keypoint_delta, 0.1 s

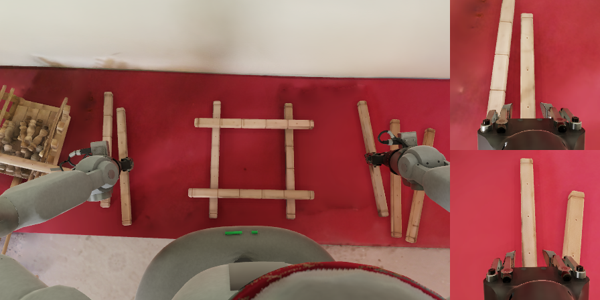R 464 1222 329, -3 94 34, 99 0 10, 45. L -320 1221 306, -5 94 34, 99 0 14, 46. Camera 1247, 0 96 27, 100 0 0

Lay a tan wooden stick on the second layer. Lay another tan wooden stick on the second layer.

R500509500504500500495500500 L502509500495500498504500500
